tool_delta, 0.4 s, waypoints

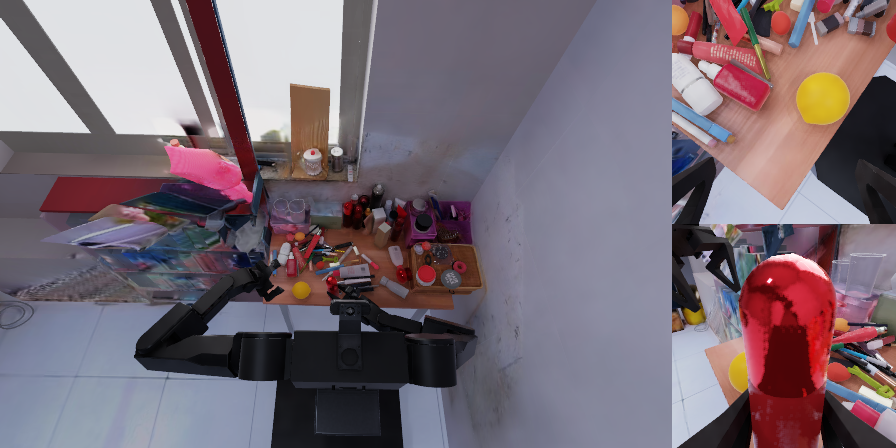R 15 1229 472, -80 13 59, 60 0 80, 41. L -207 1217 500, 48 82 32, 56 0 -83, 98. Camera 1352, 2 85 53, 100 -2 0

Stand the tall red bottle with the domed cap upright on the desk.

R494501528494511505476 L500500500500500500501
